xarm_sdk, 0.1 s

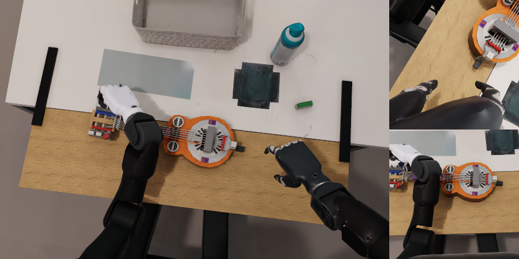R 413 -221 151, -10 34 -93, 86 51 9, 58, tips -17 84 170, -16 161 178, -33 104 137, -39 104 115, -53 104 115. L 531 226 84, -9 24 -97, 95 32 -1, 24, tips 42 109 147, 41 161 145, 50 116 106, 63 116 91, 86 113 82. Camera 297 -33 1038, 20 3 -98, 14 -99 0
right.set_servo_cartesian([412.5, -221.4, 150.8, 174.5, -20.2, 122.5])
right.set_gripper_position(747)
right.move_thumb(-17.0, 84.0, 169.6)
right.move_index(-16.1, 161.1, 177.5)
right.move_middle(-33.4, 104.2, 136.6)
right.move_ring(-38.9, 104.4, 115.4)
right.move_little(-53.4, 104.1, 114.8)
left.set_servo_cartesian([530.8, 226.2, 83.8, -179.3, -14.8, 108.6])
left.set_gripper_position(336)
left.move_thumb(41.7, 109.0, 147.2)
left.move_index(41.2, 160.7, 145.2)
left.move_middle(50.0, 116.5, 106.4)
left.move_ring(62.6, 115.8, 91.1)
left.move_little(85.6, 113.3, 82.1)

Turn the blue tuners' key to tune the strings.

right.set_servo_cartesian([412.5, -221.3, 150.9, 174.4, -20.2, 122.5])
right.set_gripper_position(778)
right.move_thumb(-17.0, 84.1, 169.6)
right.move_index(-16.1, 160.9, 177.6)
left.set_servo_cartesian([530.6, 228.2, 82.6, -179.4, -14.6, 108.9])
left.set_gripper_position(397)
left.move_thumb(41.7, 109.1, 147.2)
left.move_index(41.2, 160.6, 145.2)
left.move_little(85.5, 113.3, 82.0)
